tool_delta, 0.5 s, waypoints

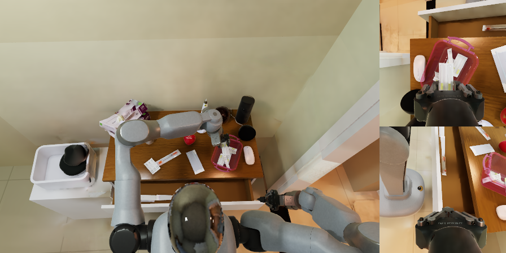R 356 1179 295, -47 85 24, 4 -25 97, 0. L 202 1124 559, 36 93 2, -93 36 -7, 36. Camera 1240, 1 85 52, 100 -1 0

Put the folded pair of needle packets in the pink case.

R501500500500500500501 L499502577502501503512
